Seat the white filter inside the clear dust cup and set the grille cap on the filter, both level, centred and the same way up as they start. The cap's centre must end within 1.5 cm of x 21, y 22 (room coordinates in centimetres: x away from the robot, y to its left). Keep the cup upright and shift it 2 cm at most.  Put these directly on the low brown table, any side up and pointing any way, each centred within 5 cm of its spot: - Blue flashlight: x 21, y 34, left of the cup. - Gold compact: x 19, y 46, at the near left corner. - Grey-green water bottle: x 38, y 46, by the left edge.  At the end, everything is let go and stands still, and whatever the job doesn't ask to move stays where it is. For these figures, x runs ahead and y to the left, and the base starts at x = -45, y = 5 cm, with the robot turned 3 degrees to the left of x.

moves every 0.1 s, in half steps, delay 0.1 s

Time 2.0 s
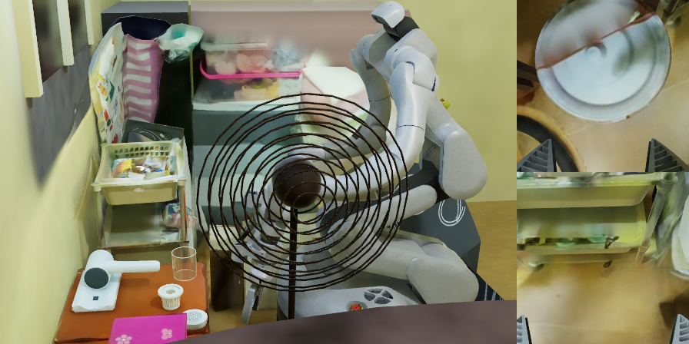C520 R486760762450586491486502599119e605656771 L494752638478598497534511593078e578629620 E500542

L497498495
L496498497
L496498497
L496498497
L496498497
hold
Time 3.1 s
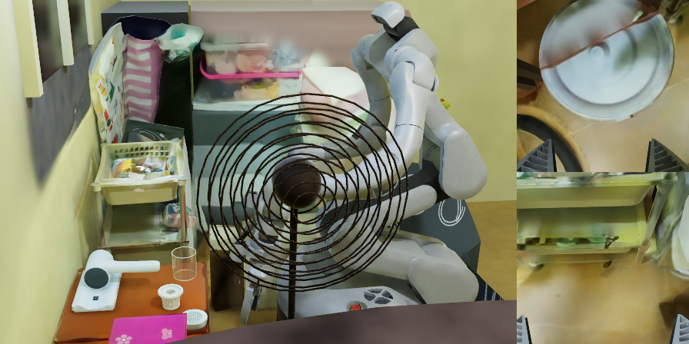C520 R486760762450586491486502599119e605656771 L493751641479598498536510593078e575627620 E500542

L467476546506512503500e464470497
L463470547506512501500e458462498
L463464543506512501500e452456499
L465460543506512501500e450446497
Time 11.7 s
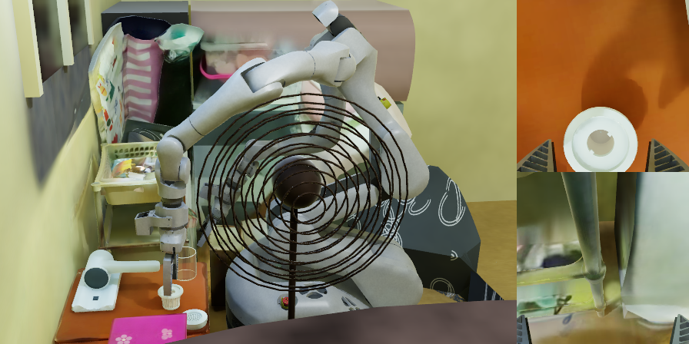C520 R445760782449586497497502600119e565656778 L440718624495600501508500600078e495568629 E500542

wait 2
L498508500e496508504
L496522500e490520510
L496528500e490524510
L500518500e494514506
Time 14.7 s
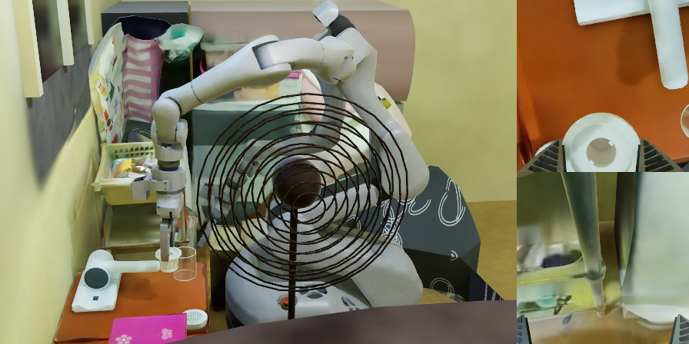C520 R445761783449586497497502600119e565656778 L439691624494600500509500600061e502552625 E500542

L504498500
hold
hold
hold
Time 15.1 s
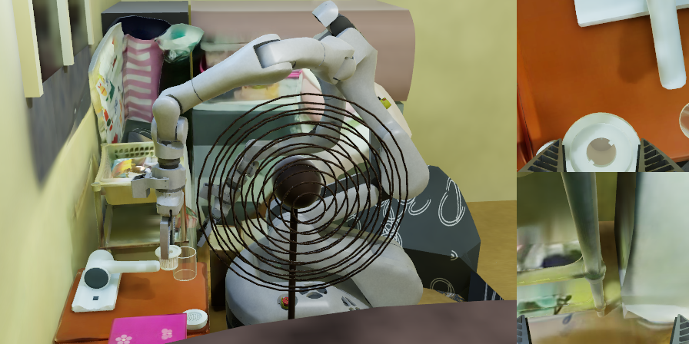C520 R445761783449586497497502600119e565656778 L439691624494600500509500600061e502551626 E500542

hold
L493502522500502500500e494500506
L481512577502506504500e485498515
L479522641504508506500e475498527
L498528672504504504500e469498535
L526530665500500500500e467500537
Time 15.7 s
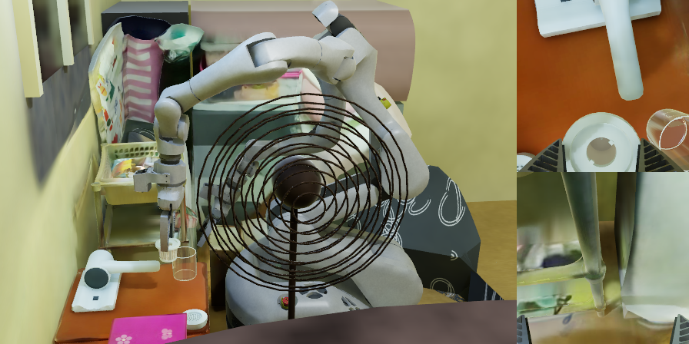C520 R445761783449586497497502600119e565656778 L437694648492600503511498599061e499551629 E500542

L545526630496498496500e471502535
L541518580496498494500e479502525
L519510533e490502512
L502504510
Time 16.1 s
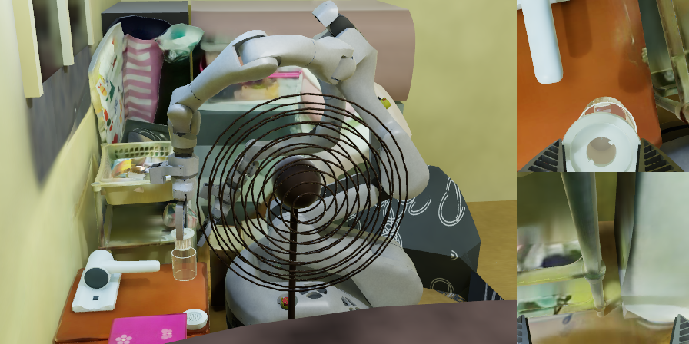C520 R445761783449586497497502600119e565656778 L445697665495600500509500600061e495551634 E500542

L498502506
L498502506
L498502504
L498502504
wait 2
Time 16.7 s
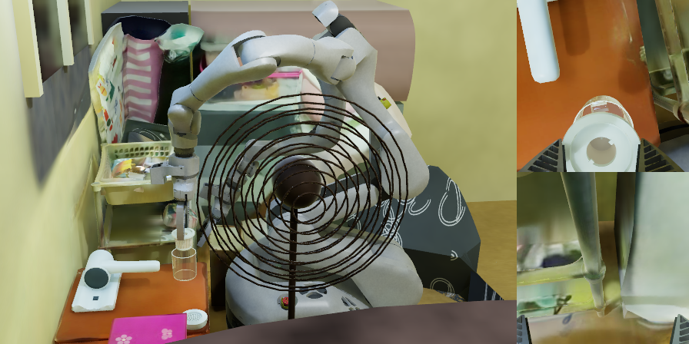C520 R445761783449586497497502600119e565656778 L445698666495600500509500600061e494552635 E500542

L498516502e496510500
L498542502e488526506
L500552498e486532506
L502530498e492518504
L500510496
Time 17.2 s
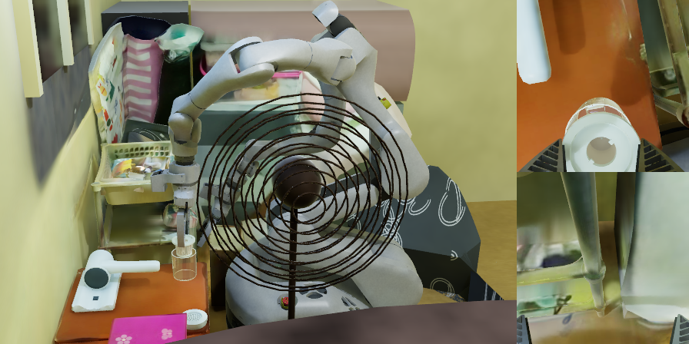C520 R445761783449586497497502600119e565656778 L445705667495600501509500600061e493555635 E500542

L496502496
L496502494
L496502494
L498502494
L500502496
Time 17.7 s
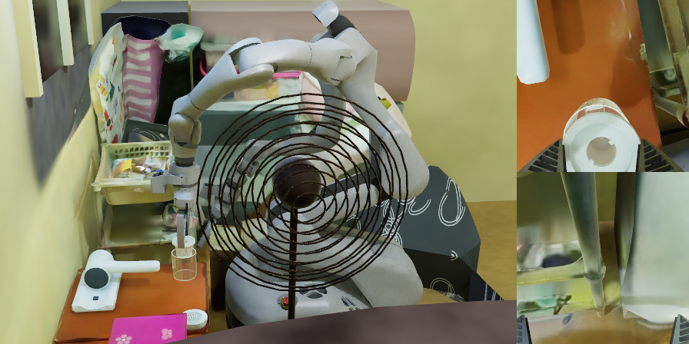C520 R445761783449586497497502600119e565656778 L445705667495600501509500600061e493556635 E500542

hold
L500516498e496510500
L500544498e490530504
L500550500e488534506
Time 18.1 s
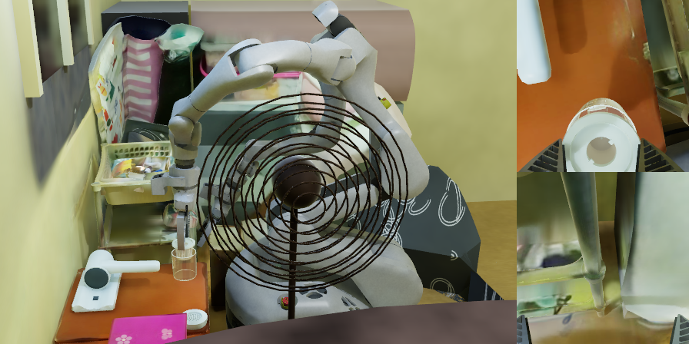C520 R445761783449586497497502600119e565656778 L444708666495600500509500600061e492558636 E500542

L504528502e492518504
L500508504
L496500504
hold
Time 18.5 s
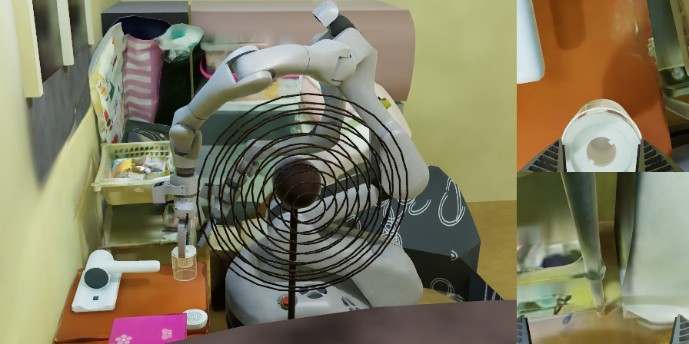C520 R445761783449586497497502600119e565656778 L445712666495600500509500600061e491561636 E500542

L498498502
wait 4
L498498502500500500525
L498498500500500500525
L500488500500500500515
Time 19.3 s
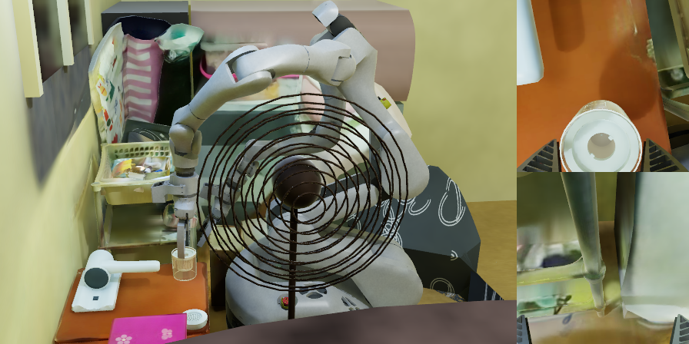C520 R445761783449586497497502600119e565656778 L445712666495600500509500600083e491560636 E500542

L500476500
L502468500
L504468500
L504468500
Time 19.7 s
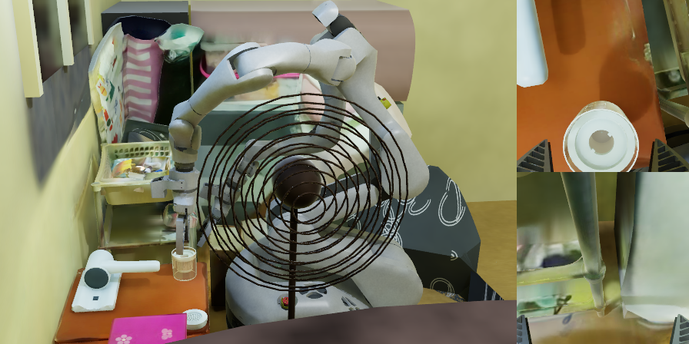C520 R445761783449586497497502600119e565656778 L444707666494600500509500600084e492558635 E500542

L504476498
L504478498
L506474498
L504470498
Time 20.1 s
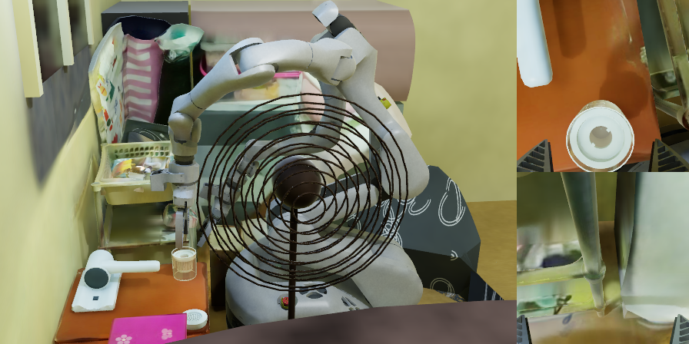C520 R445761783449586497497502600119e565656778 L444702666494600500509500600084e494555634 E500542

L504470498
L506470498
L506478496
L504488496
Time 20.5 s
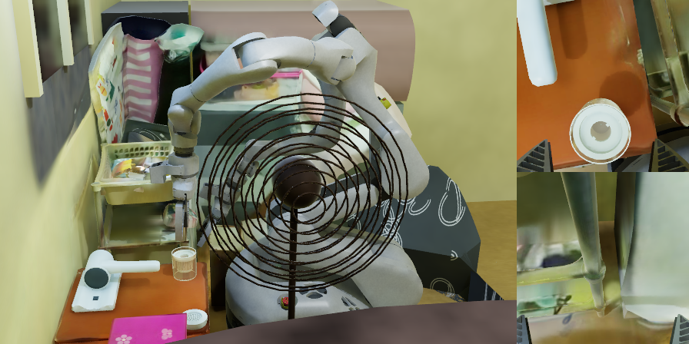C520 R445761783449586497497502600119e565656778 L444696666494600500509500600084e495552633 E500542

L506498498
L506500498
L506500498
L506500498
L506502498
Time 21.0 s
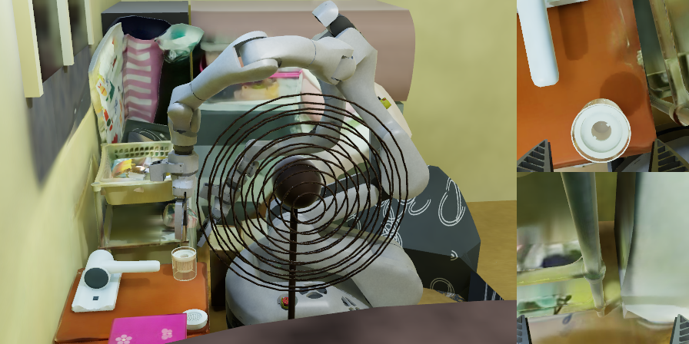C520 R445761783449586497497502600119e565656778 L444696666494600501509500600084e496551633 E500542

L504502498
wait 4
L494508490502498502500e502506494
L482530455504492504500e507524480
L469558403506484506500e513546466
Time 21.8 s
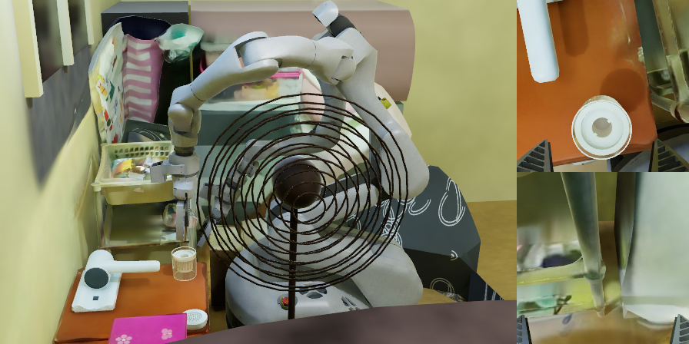C520 R445761783449586497497502600119e565656778 L443698663493600502507499600084e497554631 E500542

L485588351506478504500e520564455
L519604311502476500500e528574451
L555604290498474496500e534574451
L585594293494476492500e538566455
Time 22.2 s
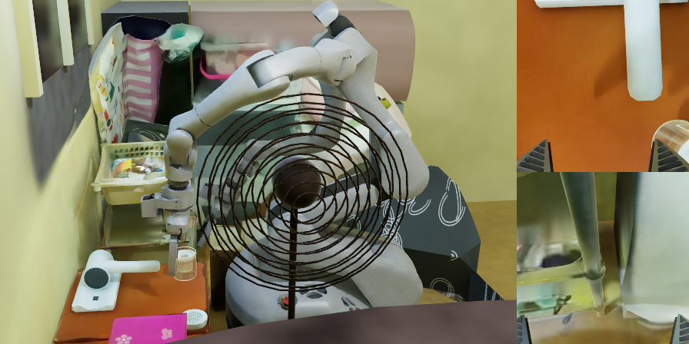C520 R445761783449586497497502600119e565656778 L443715628491600503492496600084e501564623 E500542

L594574325494482492500e533552465
L572546388496488494500e523532479
L534520451498494496500e510514490
L508506488
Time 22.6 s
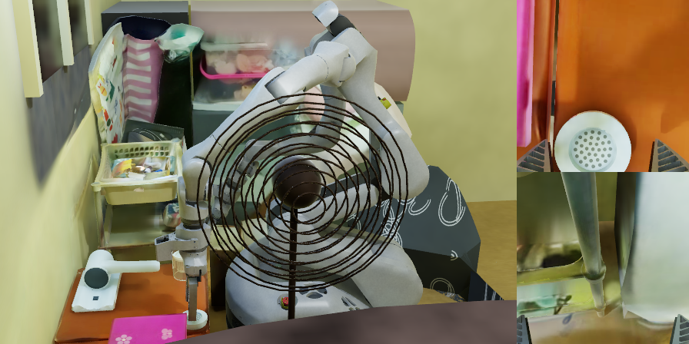C520 R445761783449586497497502600119e565656778 L456725604495600500483500598084e506572618 E500542

L504504498
L502504496
hold
hold
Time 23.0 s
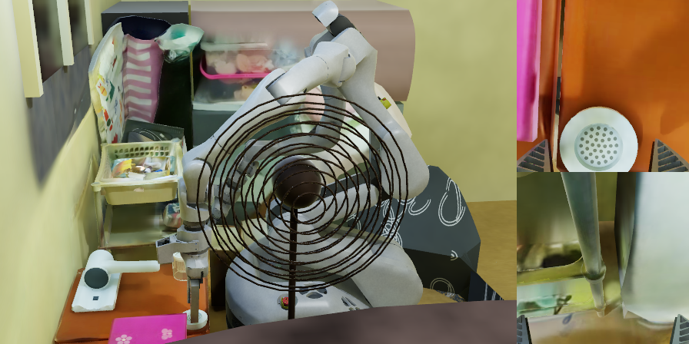C520 R445761783449586497497502600119e565656778 L457725604495600500482500598084e507573617 E500542

hold
hold
L500508500e498504500
L500522498e494514504
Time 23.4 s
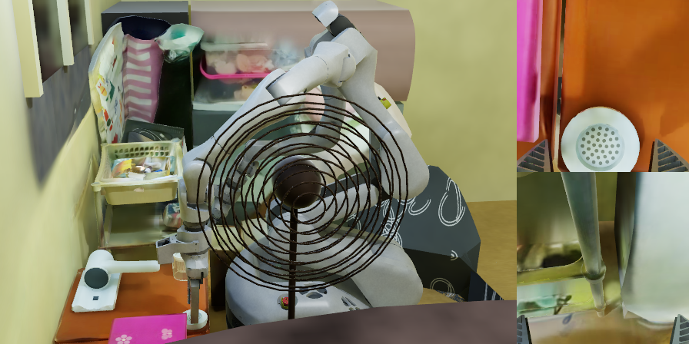C520 R445761783449586497497502600119e565656778 L457726604495600500483500598084e506573618 E500542

L500526498e490516506
L504518498e494510504
L502506500
hold
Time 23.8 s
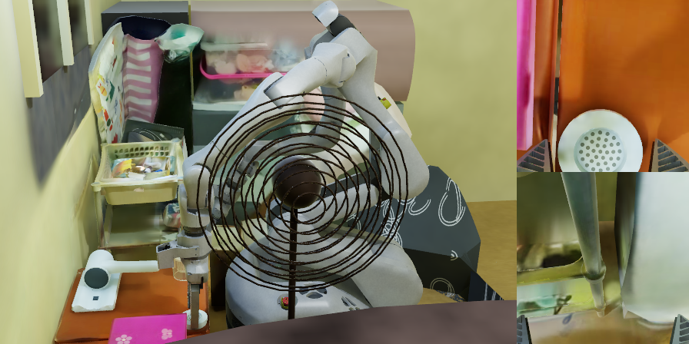C520 R445761783449586497497502600119e565656778 L456729604495600499483500599084e505575618 E500542

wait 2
L500502498500500500494
L500502498500500500494
L500502498500500500488
L502500500500500500488
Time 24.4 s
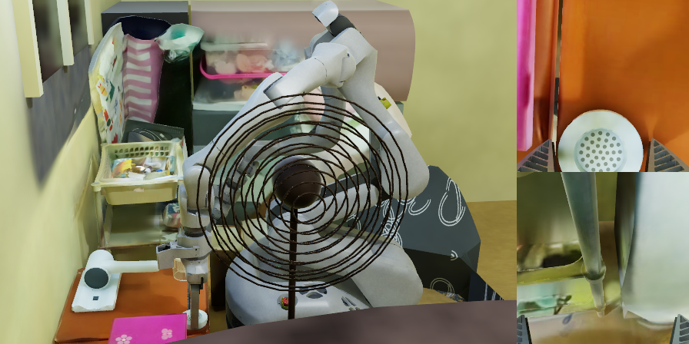C520 R445761783449586497497502600119e565656778 L456729604495600500483499599073e505575618 E500542

L500500500500500500488
L500500500500500500488
L500500500500500500494
L500500500500500500494
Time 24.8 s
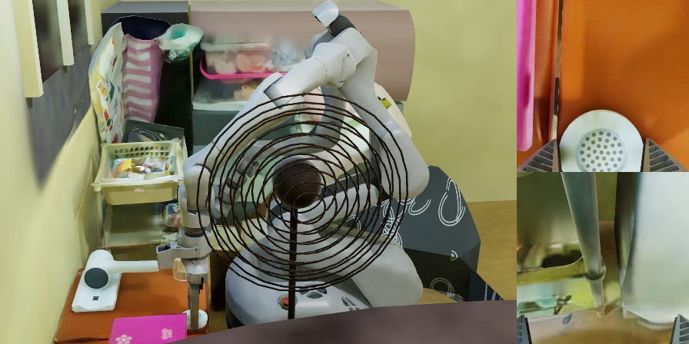C520 R445761783449586497497502600119e565656778 L456729604495600500483500599069e506575618 E500542

L500484498498500500494e506488494
L496446494498500500504e520464487
L492402498e537438477
L490380500e549430474
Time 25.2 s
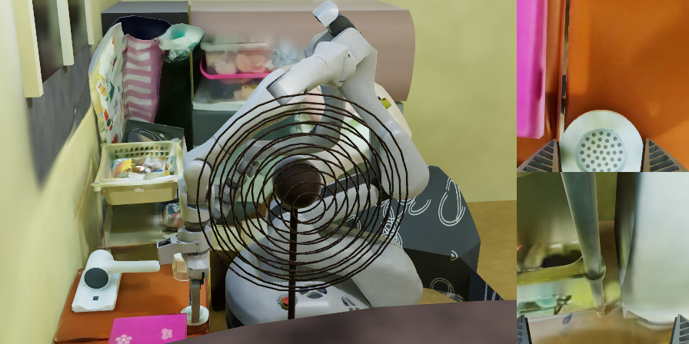C520 R445761783449586497497502600119e565656778 L458721602496600498483501599069e509570616 E500542

L488384508e553438476
L490418514e539460483
L492462510e518482493
L496488506
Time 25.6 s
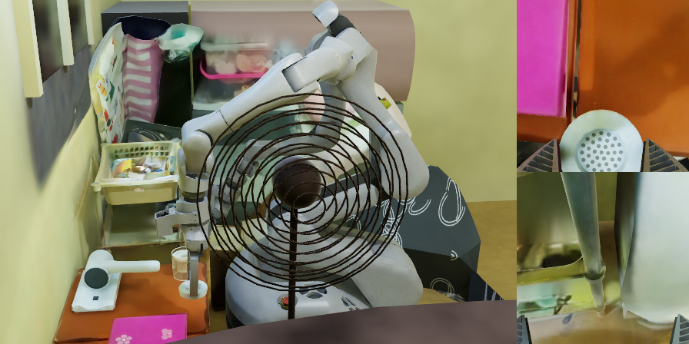C520 R445761783449586497497502600119e565656778 L457705603495600498483501599069e516561613 E500542

L498496506
L496496506
L496496506
L496496506
L498498504
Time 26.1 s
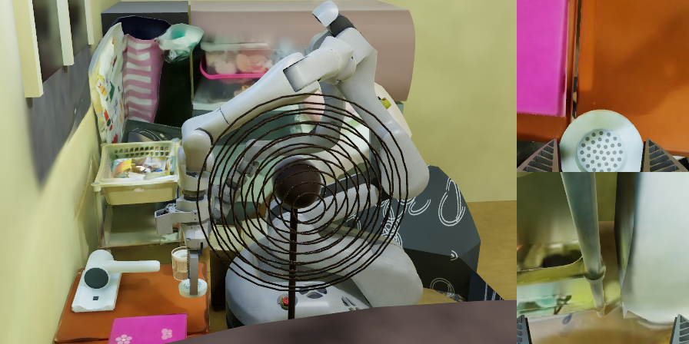C520 R445761783449586497497502600119e565656778 L457705603495600498483501599069e516561613 E500542

hold
hold
L479496525502504502500e490496508
L437490594500514506500e459486527
L406490677500526508500e424478555
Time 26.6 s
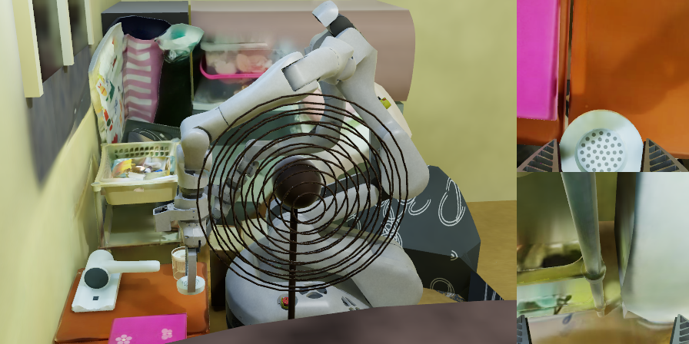C520 R445761782449586497497502600119e565656778 L451703611493600499486500599069e512559616 E500542

L417496739500532504500e403478581
L465508753498532498500e403486593
L514518719498528492500e421494587
L531518641498518492500e448498562
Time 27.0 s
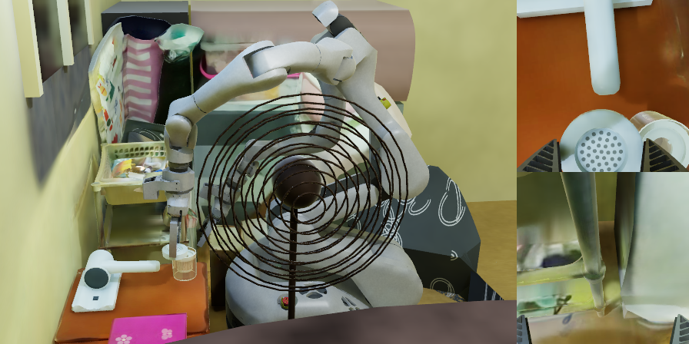C520 R446761783449586497497502600119e565656778 L442702659493600501506499600069e498556629 E500542

L518514555498508496500e477502529
L504508510
L500504500
hold
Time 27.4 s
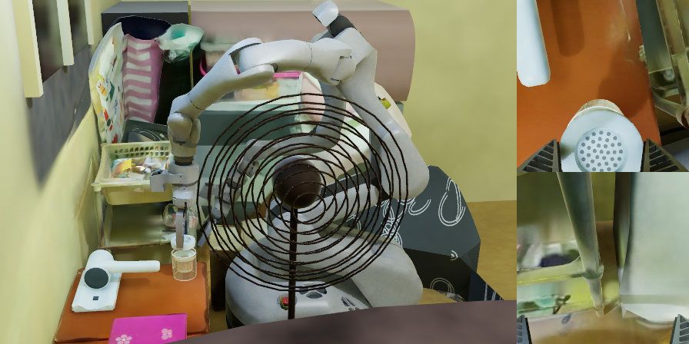C520 R446761783449586497497502600119e565656778 L444704667495600501510499600069e492557635 E500542

L500504500
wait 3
L500516498e496510502
L500542498e488528506
L500550498e486532508
L504532498e492520506
L500510498
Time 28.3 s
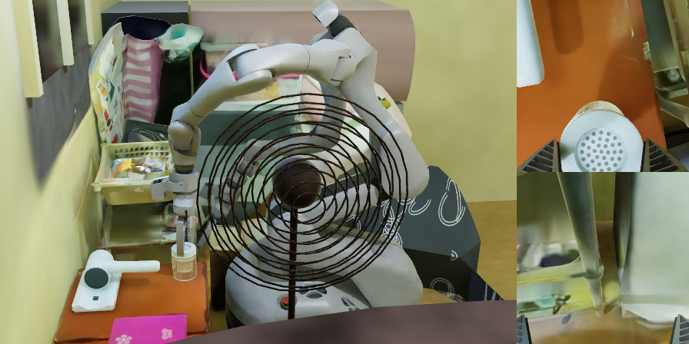C520 R446761783449586497497502600119e565656778 L445711667495600501509499600069e491560636 E500542

hold
hold
hold
L498500498498500502516
L500500498498500500516
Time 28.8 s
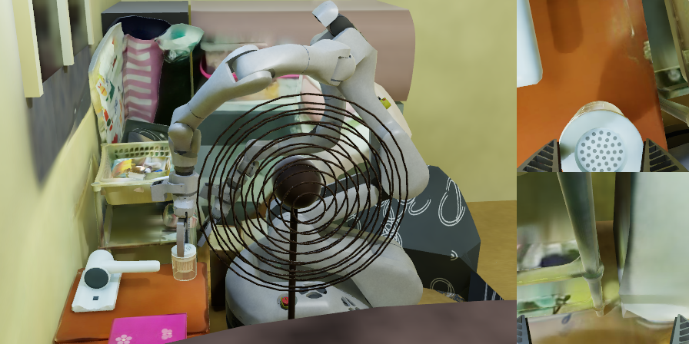C520 R446761783449586497497502600119e565656778 L444711666495600501509500600074e491560636 E500542

L502488500500500500510
L502476500
L502468500
L502468500
